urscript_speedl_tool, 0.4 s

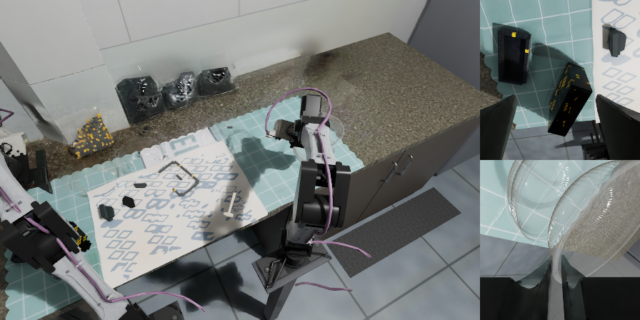R 259 746 660, 18 82 54, 23 -57 79, 9. L -561 691 429, -9 94 32, 95 -1 30, 86. Camera 901, 0 79 62, 100 0 0

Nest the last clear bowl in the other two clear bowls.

speedl(in_tool([0.026, -0.038, 0.055, -0.03, -0.23, 0.33]), a=5) # right
rq_move(255) # right
speedl(in_tool([0.000, 0.000, 0.000, 0.00, 0.00, 0.00]), a=5) # left
rq_move(0) # left
